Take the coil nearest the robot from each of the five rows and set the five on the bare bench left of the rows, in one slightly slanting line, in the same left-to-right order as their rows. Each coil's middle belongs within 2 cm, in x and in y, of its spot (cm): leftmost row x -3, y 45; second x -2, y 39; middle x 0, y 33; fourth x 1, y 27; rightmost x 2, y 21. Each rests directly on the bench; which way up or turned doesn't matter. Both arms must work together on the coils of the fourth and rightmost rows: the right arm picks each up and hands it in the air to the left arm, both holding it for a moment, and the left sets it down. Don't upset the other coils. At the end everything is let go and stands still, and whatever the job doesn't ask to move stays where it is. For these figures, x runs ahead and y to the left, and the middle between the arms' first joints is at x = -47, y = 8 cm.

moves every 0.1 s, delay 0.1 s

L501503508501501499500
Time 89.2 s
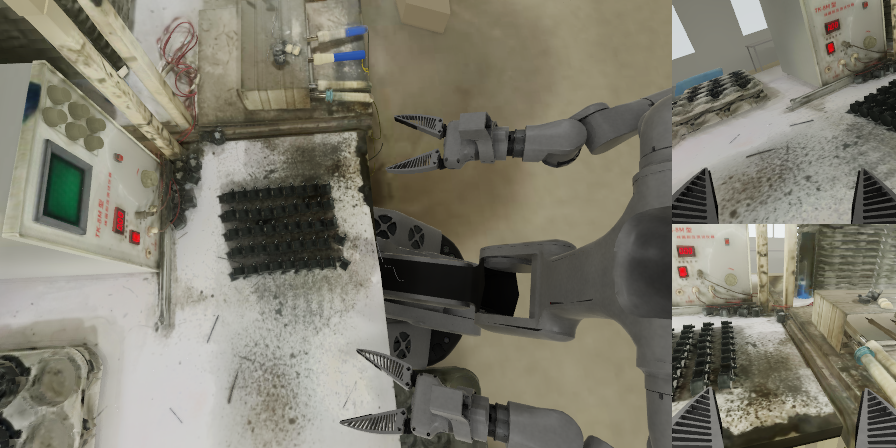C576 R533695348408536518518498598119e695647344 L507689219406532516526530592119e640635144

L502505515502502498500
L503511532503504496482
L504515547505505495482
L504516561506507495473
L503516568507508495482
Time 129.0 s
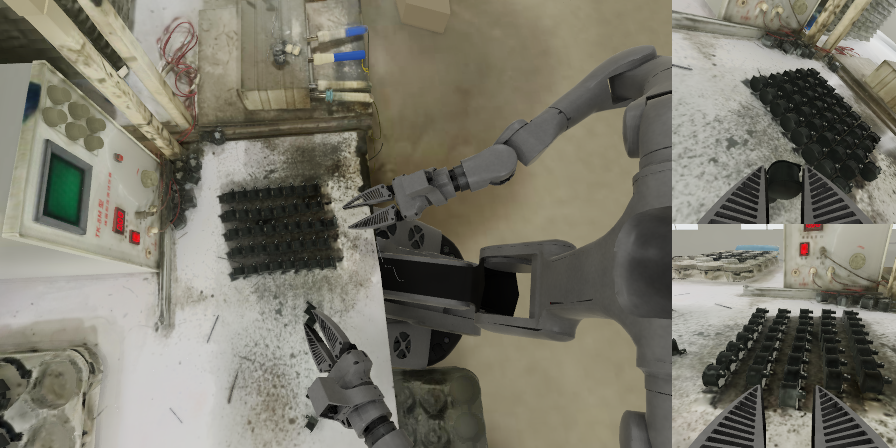C576 R509710308410538478475499597042e661672365 L487704249450554567552457574029e595643140

L496518482481498514490
L497521488487498510490
L500524494492499507490
L501523497497500503490
L502519500
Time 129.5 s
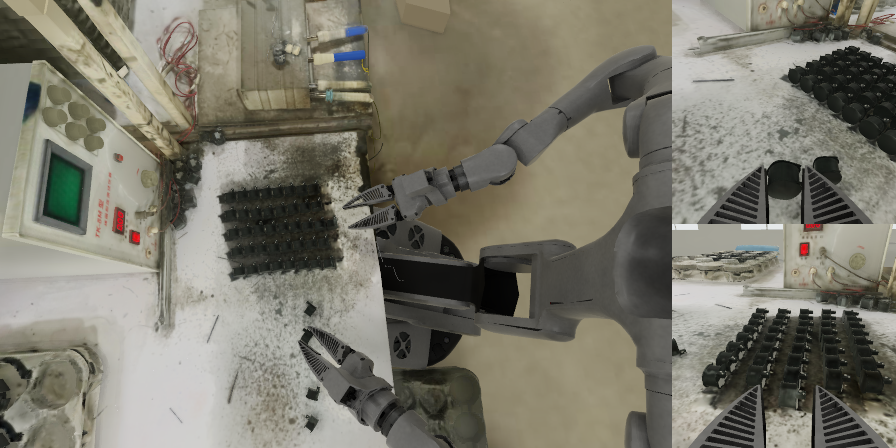C576 R509710308410538478476499597042e661672365 L485714241436558551556489582029e599644140

L501512500
L500507500
L500503501500500500516
L500500501500500500515
L500499501500500500514
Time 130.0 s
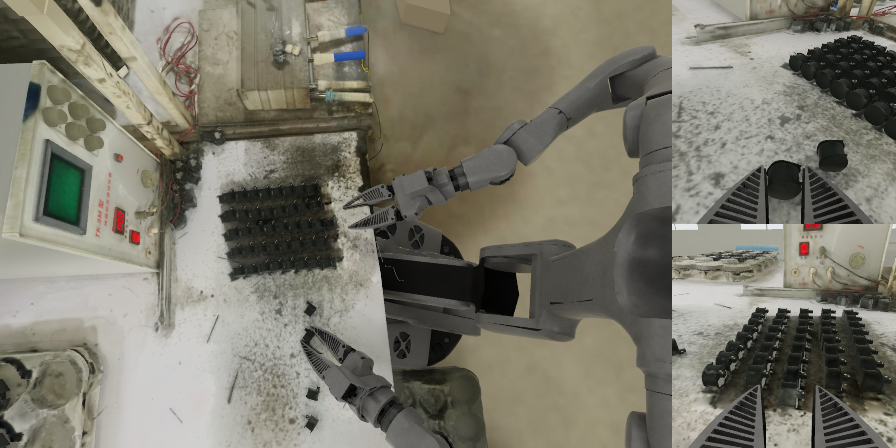C576 R509710308410538478476500597042e661672365 L485719241437558551556489582035e599645141

hold
hold
hold
hold
R497503499 L502495500
R495506499 L503490498
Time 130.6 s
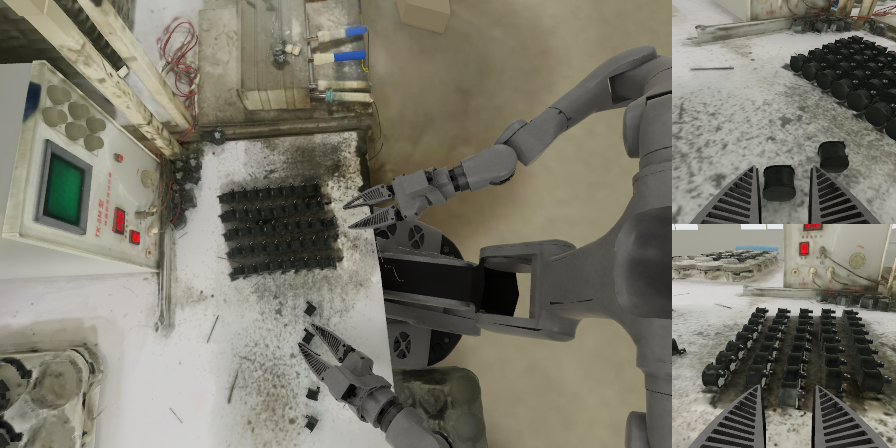C576 R509710308410538478476500597042e660672365 L484718241436558551556489582043e600645140

R489510498 L510484491
R485512497 L516478486500500501500
R481511498 L528480474500500503500
R481510498 L535483462500500504500
R484506498 L544492448501500505500
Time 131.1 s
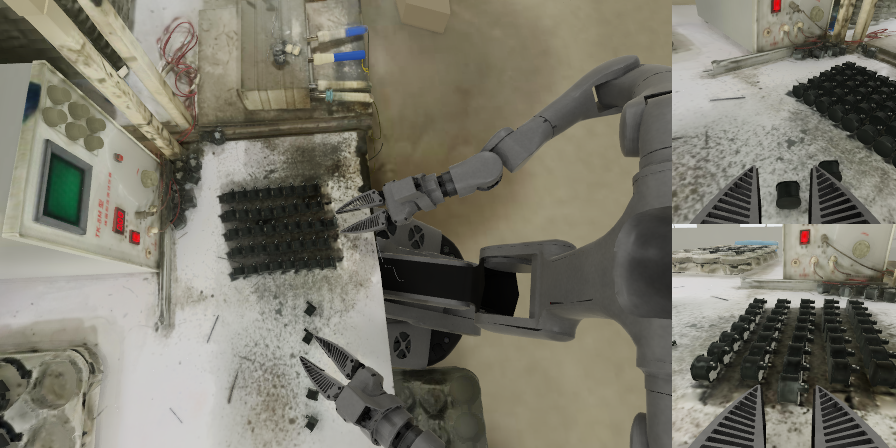C576 R503717306411539478476500597042e656677363 L489703233432553551557493582043e614642140

R487503498 L547494440501499508500
R491502498 L544496441501498507500
R495503498 L538495447501498507500
R498502499501500499467 L525497460501499505500
R499501499501500499467 L516499471501499503500e527504520
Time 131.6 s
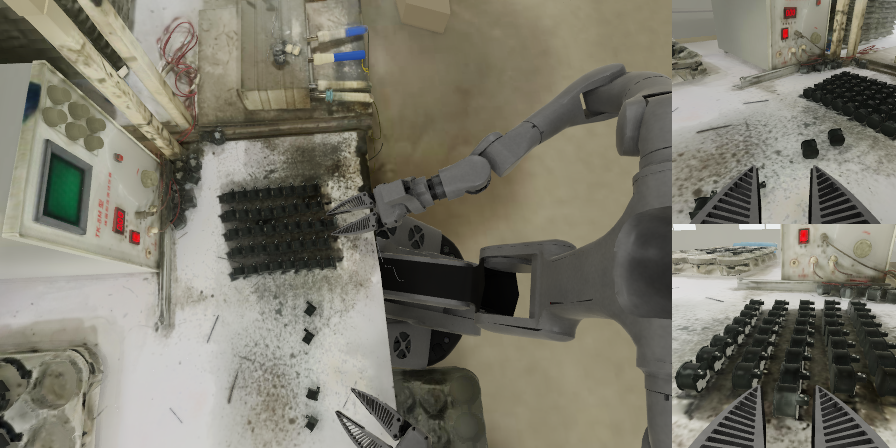C576 R499719306410538478476500597033e652680361 L507697208426542553558500581043e650635149

R500500499501499500485 L508500485e516511515
R501500498500499500492 L501499492
R502494498500500500492 L500501497
R502488499500500500492 L501502498
R503480499 L501503498e504510507
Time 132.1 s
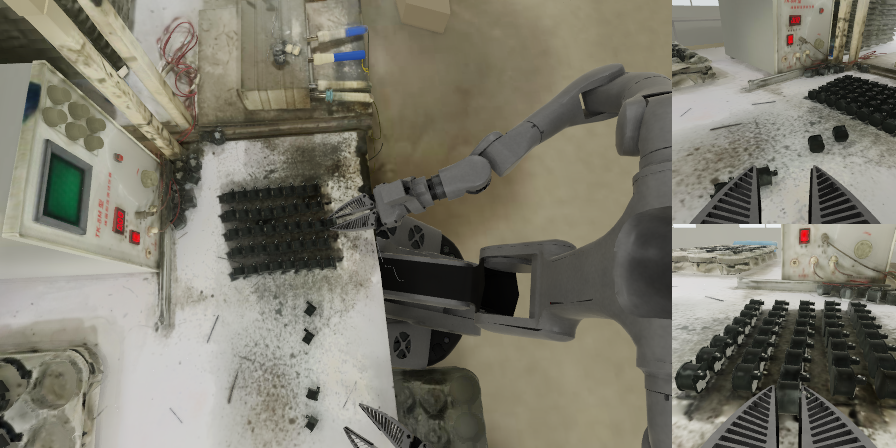C576 R499717306410538478476499597018e652680361 L510696203425539553558501582043e656637154

R505476500 L501502499e504512508
R505480499
R505485499
R503493499
R502499499
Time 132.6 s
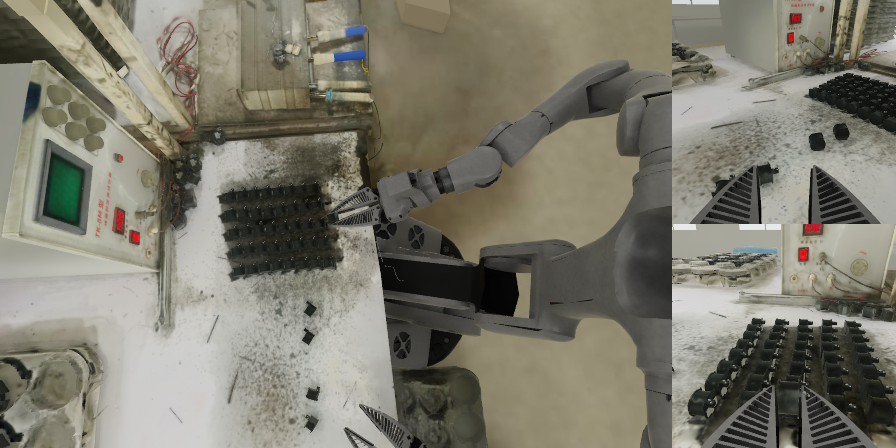C576 R500707306410538478476499597018e651679363 L510697203425540552557501582043e657639156

R502502499
R502502499
R502501499
hold
hold
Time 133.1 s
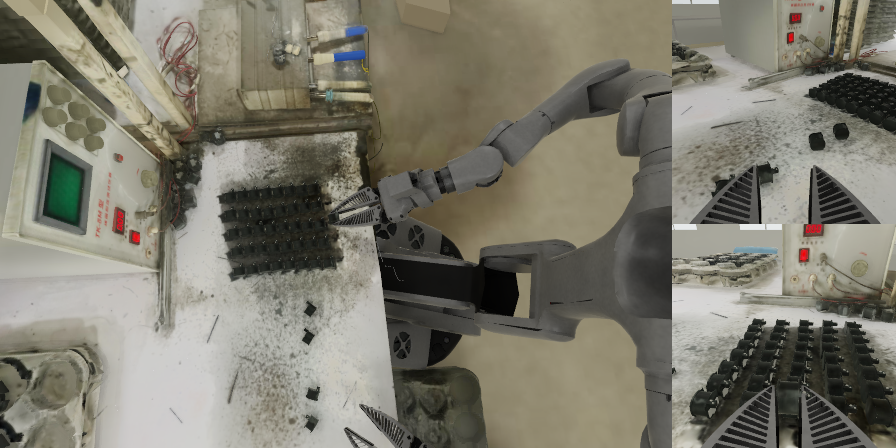C576 R500707306410538478476499597018e651679363 L510697203425540552557501582043e657639156

hold
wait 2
R498500493
R497500486500499500490
R493497469500497501490
R490496458500496501490
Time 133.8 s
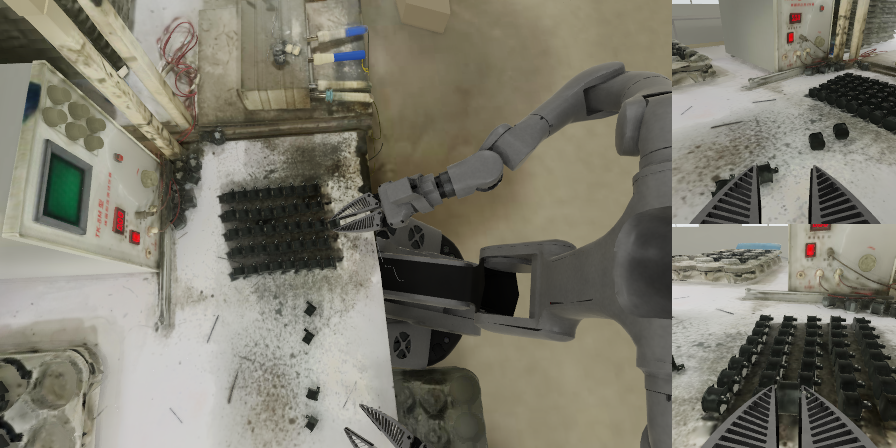C576 R501709301411540477474500597018e648682361 L510697203425540552558501582043e657639156

R485493446500495502490
R482491440501495502490
R480491437501495502490
R480490436500495503490
R481491436500495502490
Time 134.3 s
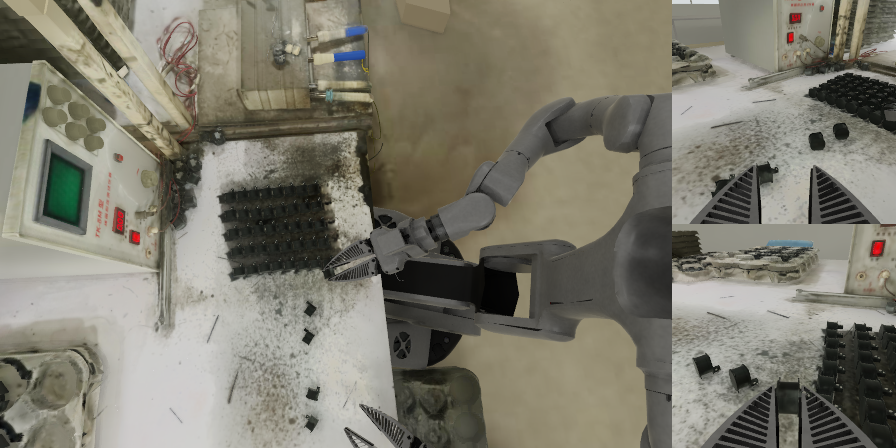C576 R497709271414540468465500594018e633693347 L510697203425540552558501582043e657639156

R481493435500494502490
R481492434500494502490
R483493434500494502490
R484497440499495501490
R485502446500496501490
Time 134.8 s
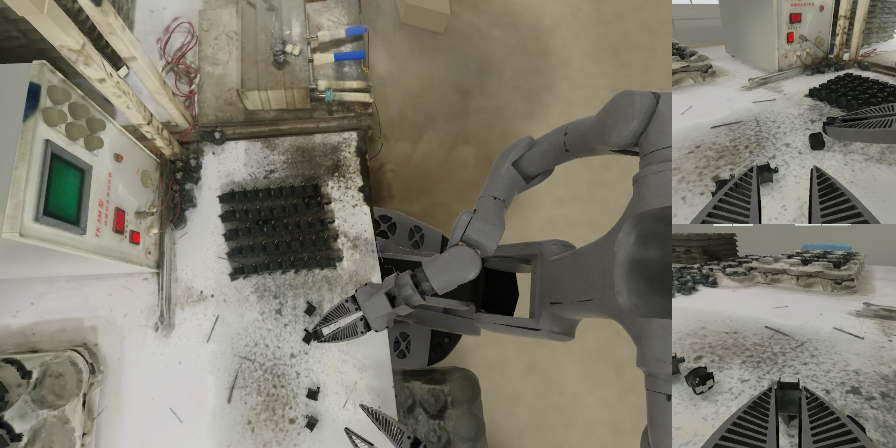C576 R491709238418540459455499589018e617698329 L510697203425540552558501582043e657639156

R489509460500497502490
R492513472
R494516488
R497515495
R498510499
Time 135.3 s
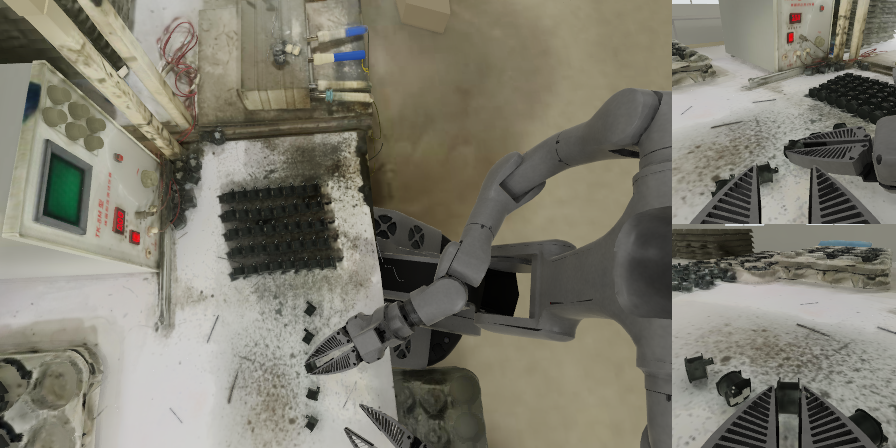C576 R487716223419539456452499588018e612697320 L510697203425540552558501582043e657639156

R499507499
R499502499500499500521
R500500499500499500521
R499499500500500501517
hold
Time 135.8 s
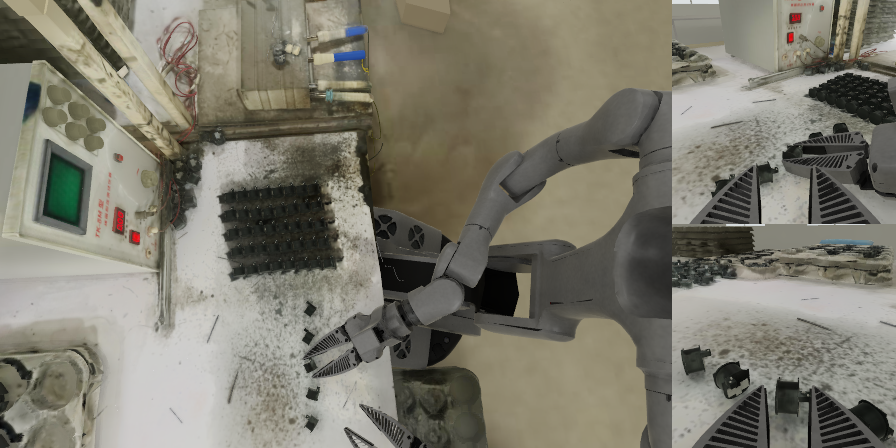C576 R487719223419539456452499587036e612698321 L510697203425540552558501582043e657639156

R499498499
hold
hold
hold
hold
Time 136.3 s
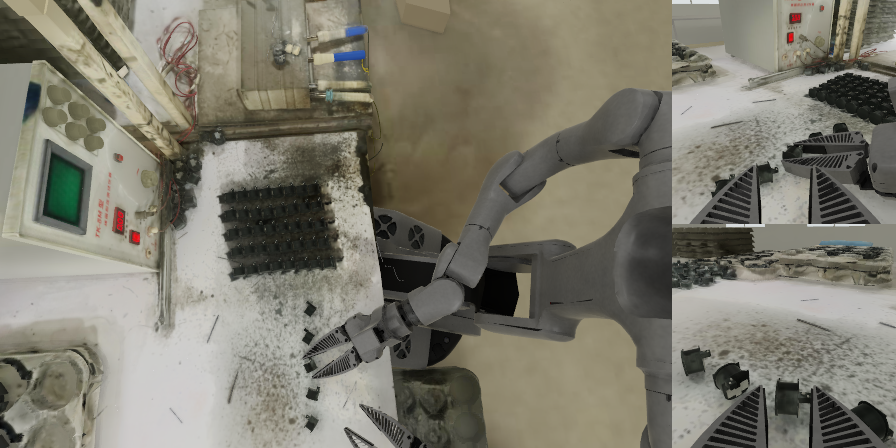C576 R487719223419538456452499588038e612698321 L510697203425540552558501582043e657639156

R501496501
R503492502
R508484505
R512479508
R524477512
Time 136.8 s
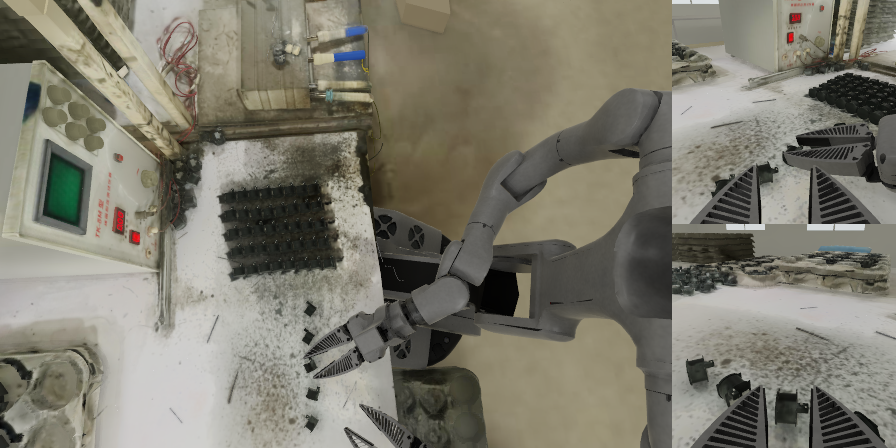C576 R488713224418537456452498588038e614698322 L510697203425540552558501582043e657639156

R533478516
R544482522
R550485525
R549490524
R544493522
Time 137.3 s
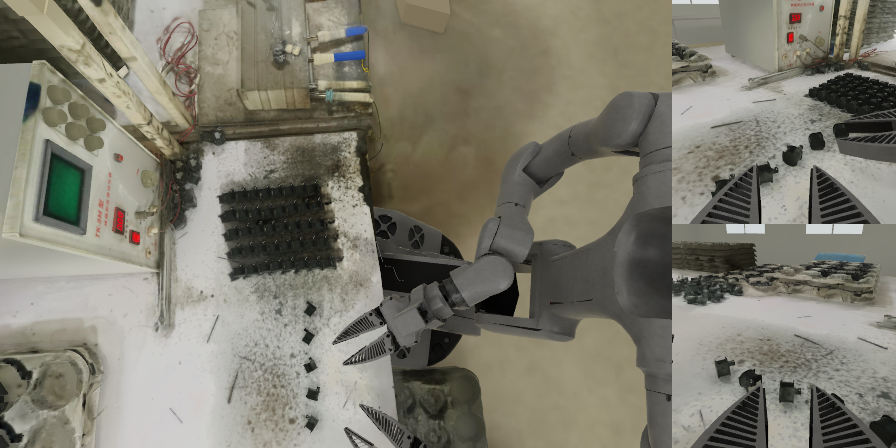C576 R506702234418537456452499588038e625698328 L510697203425540552558501582043e657639156

R532497516
R521499511
R510501506
R504502503
R501502502
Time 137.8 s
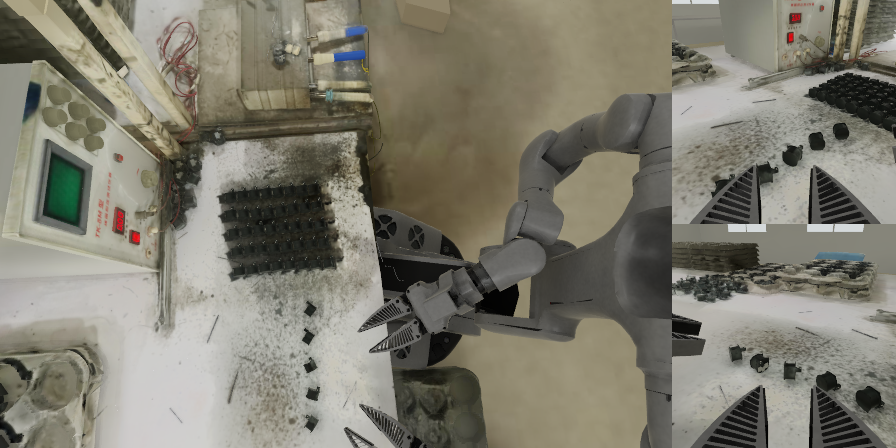C576 R517699239419538455451499587038e634697334 L510697203425540552558501582043e657639156

R501501502
R501501502
hold
hold
hold
hold
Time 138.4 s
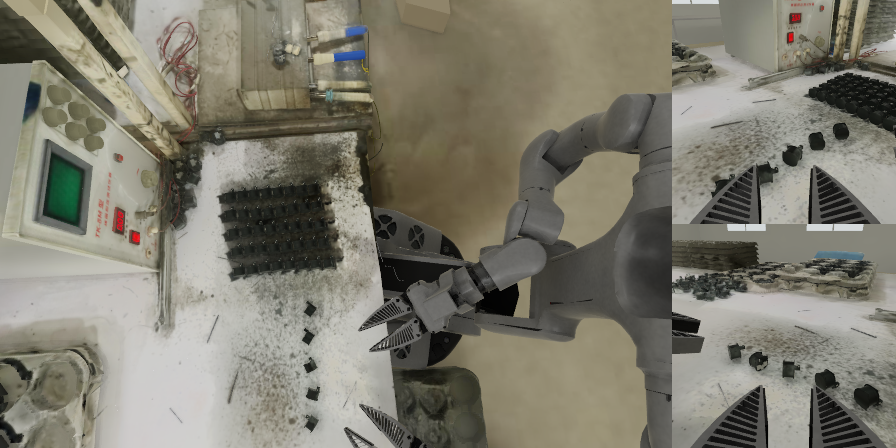C576 R517700239419538456452499588038e635696334 L510697203425540552558501582043e657639156

hold
hold
hold
hold
hold
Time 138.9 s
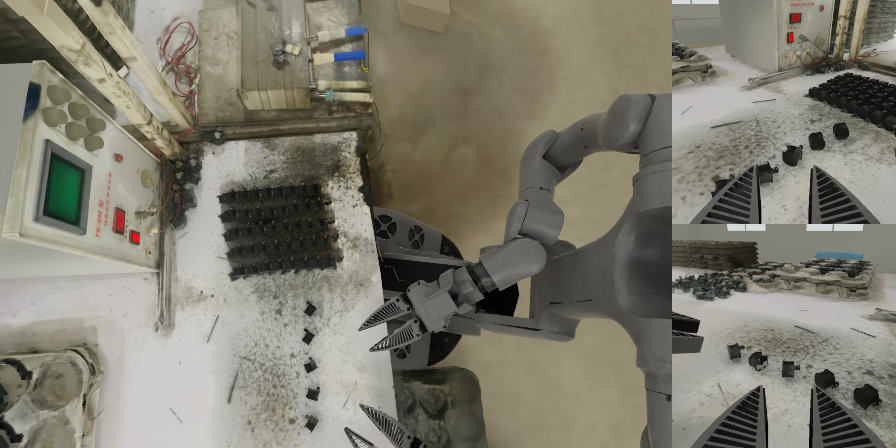C576 R517700239419538456452499588038e635696334 L510697203425540552558501582043e657639156

hold
hold
hold
hold
hold
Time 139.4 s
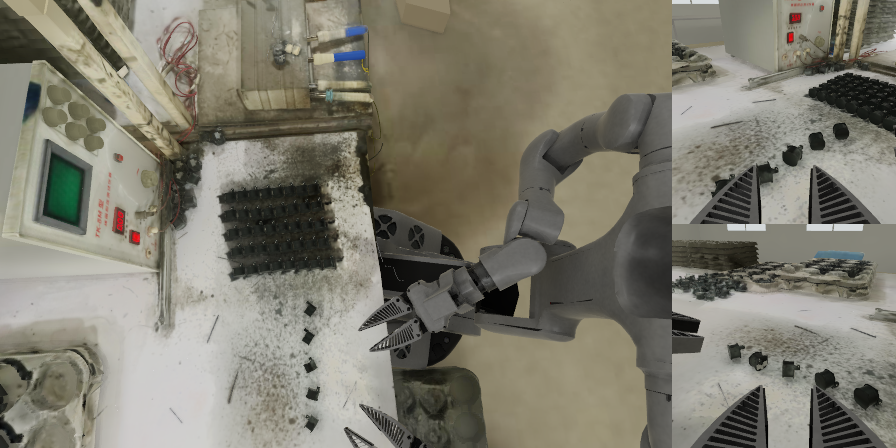C576 R517700239419538456452499588038e635696334 L510697203425540552558501582043e657639156

done
